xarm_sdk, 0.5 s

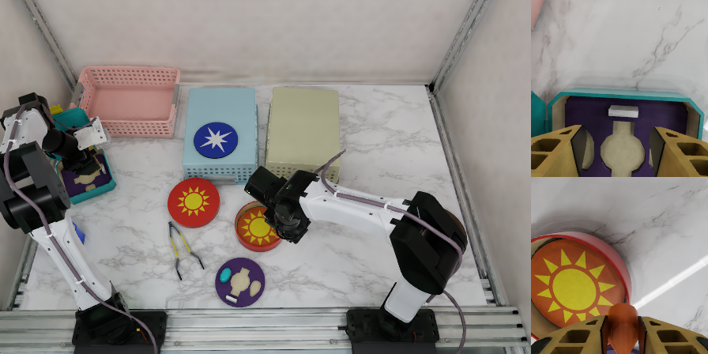R 216 -65 81, 19 1 -98, -63 -76 -13, 21. L 419 432 69, 23 -31 -92, -89 -44 -8, 42. Camera -170 -2 969, 51 -2 -86, -1 -100 1
right.set_servo_cartesian([216.1, -65.0, 81.4, -172.4, -7.8, -40.8])
right.set_gripper_position(193)
left.set_servo_cartesian([419.2, 432.4, 69.1, -175.0, -22.1, -65.7])
left.set_gripper_position(388)

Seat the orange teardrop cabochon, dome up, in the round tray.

right.set_servo_cartesian([110.9, 3.0, 81.5, -173.8, -7.9, -27.4])
right.set_gripper_position(0)
left.set_servo_cartesian([419.4, 432.7, 69.1, -175.0, -22.0, -65.7])
left.set_gripper_position(383)
